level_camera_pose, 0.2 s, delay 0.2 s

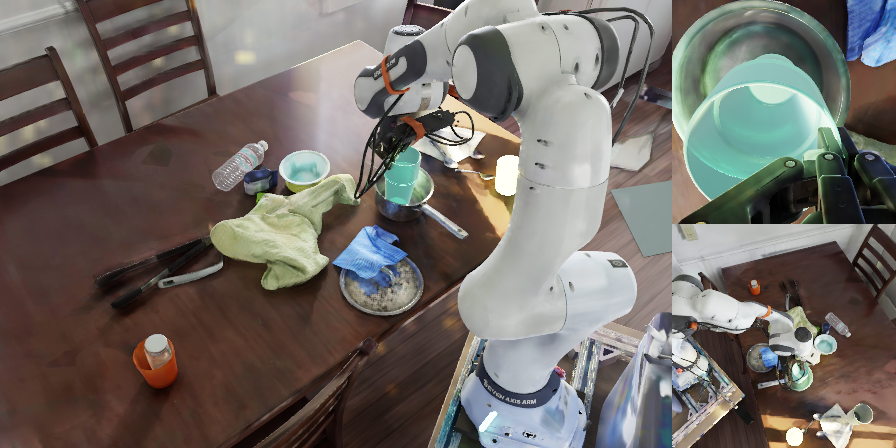R 138 896 1061, -2 100 -1, -83 -3 -55, 6. Camera 1060, 1 72 69, 100 -1 0
R535724515498600499417497445006

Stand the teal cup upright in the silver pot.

R533727518500600499418500443000
